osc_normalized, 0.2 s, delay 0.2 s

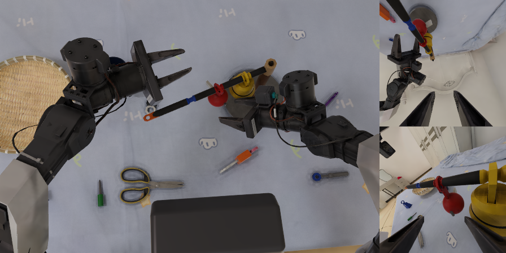R 394 -84 189, 33 76 -56, 67 -61 -44, 71. L 443 26 374, 34 -92 -19, 92 29 25, 32. Camera 168 32 1002, 23 -2 -97, -8 -100 0

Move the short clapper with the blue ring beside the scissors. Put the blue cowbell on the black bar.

[-0.026, -0.088, -0.016, -0.053, -0.013, 0.043, -0.52, -0.002, 0.049, -0.081, 0.082, -0.050, 0.017, 0.32]
